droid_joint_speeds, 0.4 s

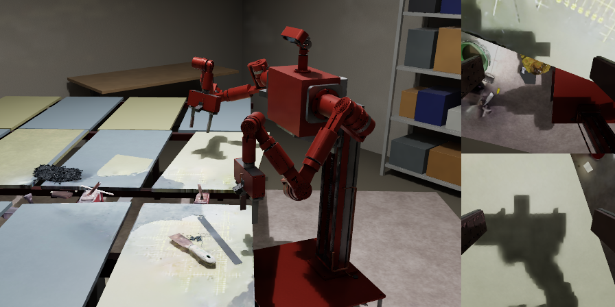R joints 156 -48 -104 -112 79 141 11, 318 -417 143, 21 4 -98, 58 -81 9, 94. L joints -129 -77 111 -112 -39 141 -42, 395 406 89, -2 -1 -100, 0 -100 1, 94. Camera 946 1738 827, -32 -88 -34, -94 34 0

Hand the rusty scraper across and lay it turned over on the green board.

[-0.01, -0.01, 0.01, -0.02, 0.01, 0.01, 0.02, 0.00, -0.07, -0.01, 0.05, 0.18, 0.00, -0.10, 0.23, 0.00]
